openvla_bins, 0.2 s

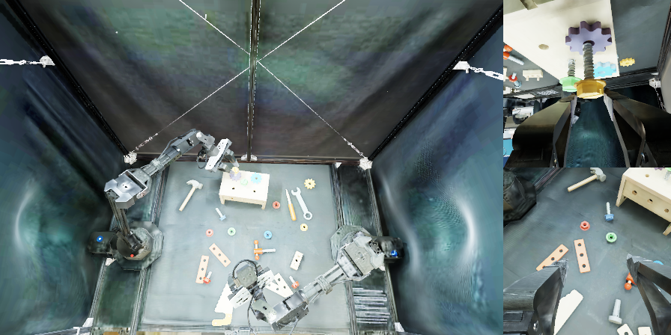R -43 335 913, -47 -36 80, 83 -50 26, 59. L -70 7 1150, 60 56 57, 39 -83 41, 26. Camera 1240, 3 -44 -90

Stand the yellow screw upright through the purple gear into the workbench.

128 128 128 128 128 128 255 128 129 130 128 128 128 52
